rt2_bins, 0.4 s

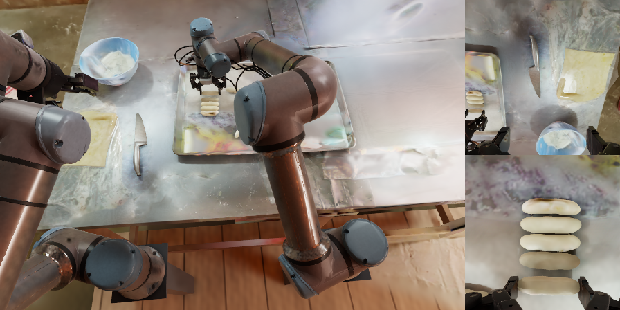R 670 61 27, 0 -1 -100, 7 100 -1, 71. L 373 371 405, 46 2 -89, 1 100 3, 87. Camera -108 19 927, 47 -3 -88, -8 -100 -1

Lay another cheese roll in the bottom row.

0 126 129 124 128 128 126 161 128 128 128 128 128 128 0
